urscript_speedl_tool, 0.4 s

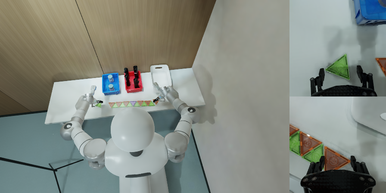R 105 1347 778, -21 95 23, 86 7 50, 59. L -491 1334 747, -3 93 38, 100 -1 9, 71. Camera 1385, -1 85 52, 100 2 0

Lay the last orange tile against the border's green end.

speedl(in_tool([0.003, -0.009, 0.017, 0.06, -0.01, -0.09]), a=5) # right
rq_move(59) # right
speedl(in_tool([-0.005, -0.017, 0.011, 0.07, -0.01, -0.09]), a=5) # left
rq_move(0) # left
